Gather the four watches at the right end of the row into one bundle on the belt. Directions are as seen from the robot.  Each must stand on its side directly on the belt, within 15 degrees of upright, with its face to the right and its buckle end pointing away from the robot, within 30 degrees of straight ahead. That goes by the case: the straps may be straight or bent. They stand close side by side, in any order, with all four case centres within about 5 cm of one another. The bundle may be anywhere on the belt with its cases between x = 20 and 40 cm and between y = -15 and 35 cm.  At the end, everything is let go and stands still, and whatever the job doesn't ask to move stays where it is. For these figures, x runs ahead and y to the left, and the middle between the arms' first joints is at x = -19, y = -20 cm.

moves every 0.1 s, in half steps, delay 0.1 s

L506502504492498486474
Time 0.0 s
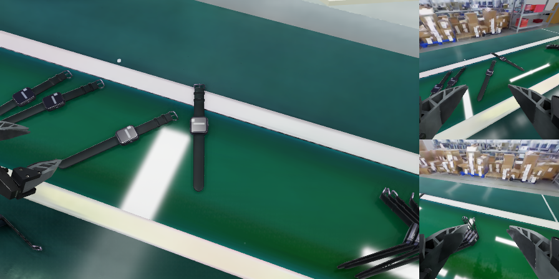C557 R604662309508556582600501490079e551659205 L432664346555557561573503431079e414653235

L511504507484498470474
L512504510482496464484
L511506513480496465500e481490518
L514506514480496465500e477488513
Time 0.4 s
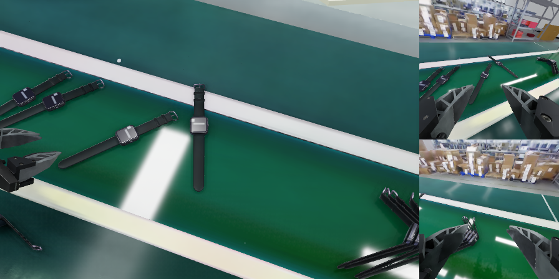C557 R604662309508556582600501490079e551659205 L435664348567549556571477434053e414653239

L511514511479494467500
L515512511479494467500
L518508514481494467500
L521508516480492465500e501500515
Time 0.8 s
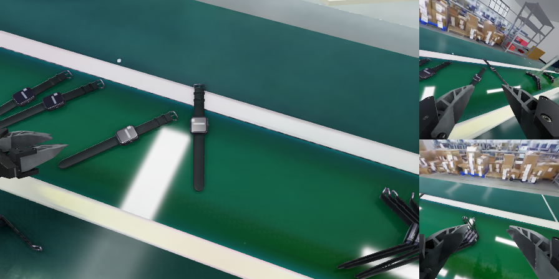C557 R604662309508556582600501490079e551659205 L437666350574542552567455441053e413653242

L523508515478492465500e502500510
L522516513477492472500
L523510517479490472500
L526508518479490472500
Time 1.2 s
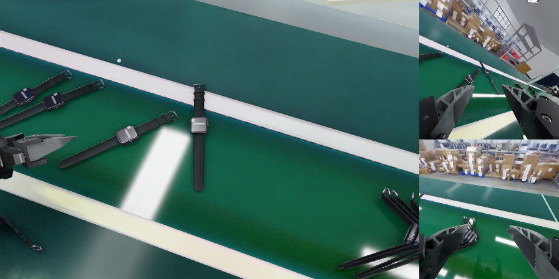C557 R604662309508556582600501490079e551659205 L441667352580532551557432453053e414653245

L524508519480490475500
L523520510477490483500e449474485
L524522508477490485500
L526522507479492489500
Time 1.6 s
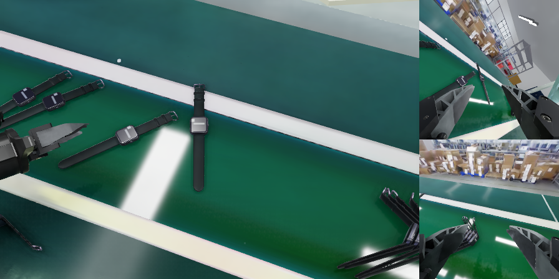C557 R604662309508556582600501490079e551659205 L446668357580525555546416471053e410651244

L526514512481492488500e487492500
L526512512481492490500e490494502
L526514512480490493500
L526512512481490494500
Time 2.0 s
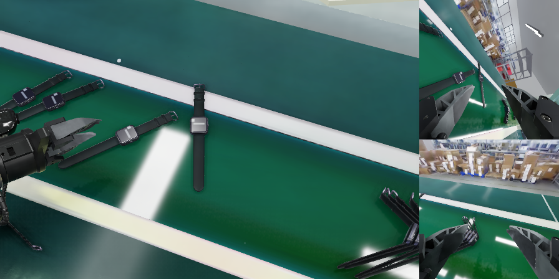C557 R604662309508556582600501490079e551659205 L450671359578526557541410485053e409650244

L528506513482490492500e513506506
L527506515483490494500e507504508
L526510514482490496500
L528506513482490498500
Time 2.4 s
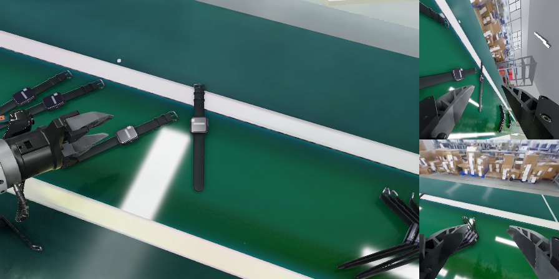C557 R604662309508556582600501490079e551659205 L456673362574532559537407503053e411651245

L529504515482490498500e489494511
L529504515482492498500e471484515
L525514510479492501500
L528512511477492502500
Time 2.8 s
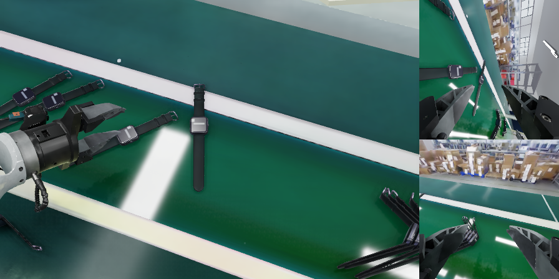C557 R604662309508556582600501490079e551659205 L460675365571538560535408517053e410651247

L529504515479492501500e492492524
L529504515480490503500e493492526
L528510511479490506500
L530506512480492503500
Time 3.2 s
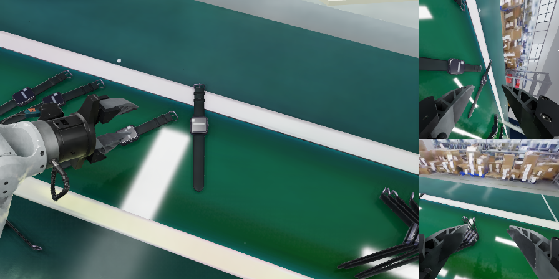C557 R604662309508556582600501490079e551659205 L465677367565549558535413534053e410650252

L529504515479492501500
L528506513477490502500
L528508513475490503500
L529506515475490503500
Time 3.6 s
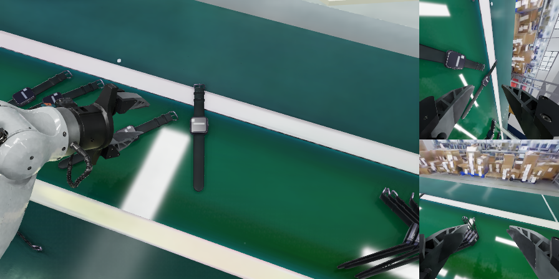C557 R604662309508556582600501490079e551659205 L470679370560560553534421551053e414651258

L529506515475490503500
L529506515475490503500
L528506513473490502500
L528506513473488502500
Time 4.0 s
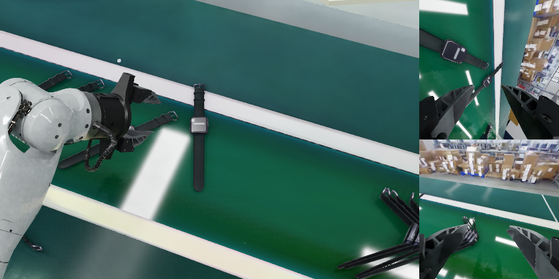C557 R604662309508556582600501490079e551659205 L474681372554571545531433567053e419650268

L529506515473488502500
L529508515471488502500
L527508515471488502500
L529508515471488502500e520468559
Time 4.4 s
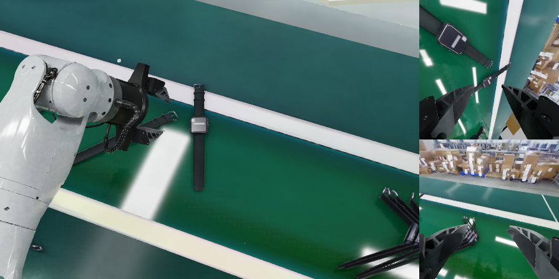C557 R604662309508556582600501490079e551659205 L480684375549581533524452584053e427647279

L528508513468486501500e518462559
L522510513467486502500
L524510512468486501500
L518504508481492501500
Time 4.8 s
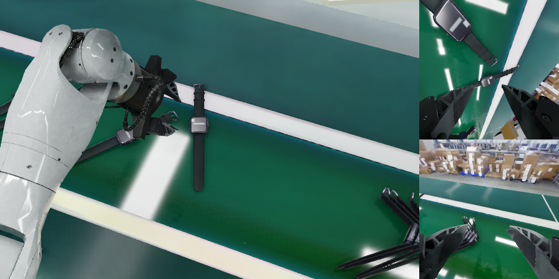C557 R604662309508556582600501490079e551659205 L485686377545587518515473595053e432641289

L514504508483492500500e508468533
L513508506478488500500e507464536
L510506509479490501500
L507502506487494500500
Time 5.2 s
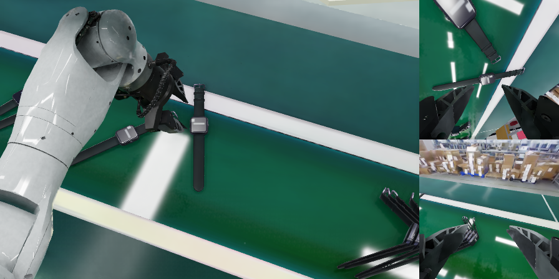C557 R604662309508556582600501490079e551659205 L488687378545589510509484598053e435636295

L510502505491494499500
L510504503489494500500
L510504503487494499500e508470522
L508502503487494499500e507466525
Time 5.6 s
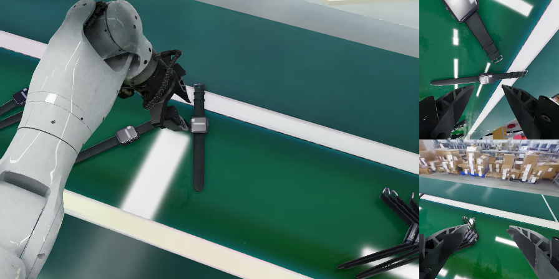C557 R604662309508556582600501490079e551659205 L490688378546589505505492600053e439632299

L500506506488494502500
L504502505490494502500
L507500502496496500500
hold
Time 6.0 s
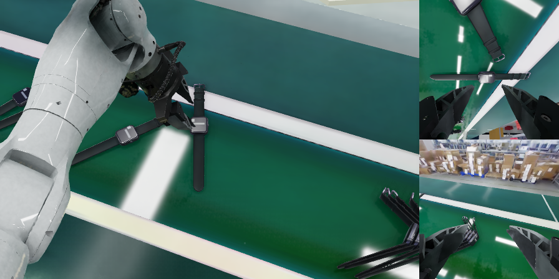C557 R604662309508556582600501490079e551659205 L491689379545589500501499600053e441627303

hold
hold
hold
L502514499
L504526499
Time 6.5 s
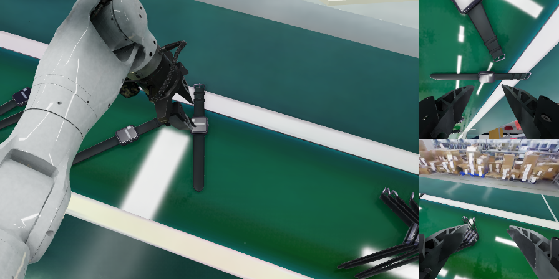C557 R604662309508556582600501490079e551659205 L491689379545589500500499600053e441627303

L505530496
L505524496
L503520497
L503516497
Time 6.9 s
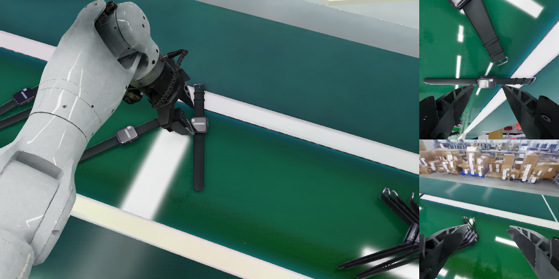C557 R604662309508556582600501490079e551659205 L492694379546589500500500600053e443627303

L501514497
L503512497e498492505
L501512497e498490505
L494514500
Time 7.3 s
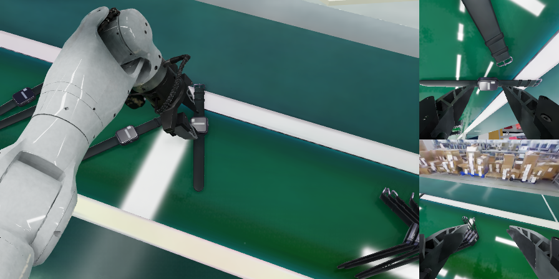C557 R604662309508556582600501490079e551659205 L493696378546589500500500600053e443627303

L498510501
L500506500
L500504500
L500504500
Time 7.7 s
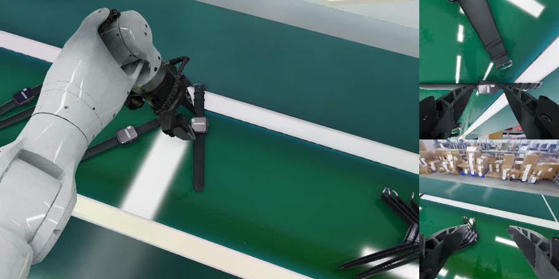C557 R604662309508556582600501490079e551659205 L492697378546589500500500600053e443627303

L500504500
L500504500
L499504498
L499504498
L499504498
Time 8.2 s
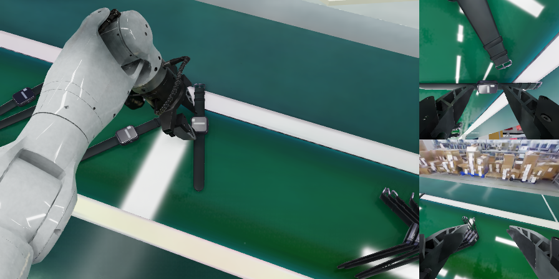C557 R604662309508556582600501490079e551659205 L492697379546589500500499600053e443626303

L499504498
L499504498
L499504498
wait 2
L499504498498500501460
L499504498498500501460
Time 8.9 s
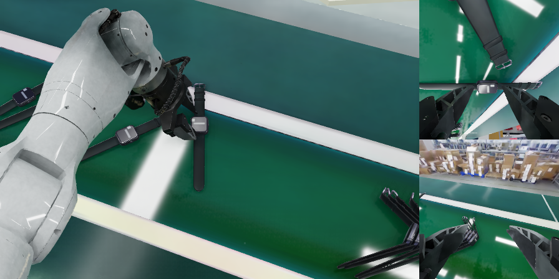C557 R604662309508556582600501490079e551659205 L493697379546589500500500600042e443626303

L497504499501500502460
L497504497501500502460
L497504497498500501460
L500496496499508509490
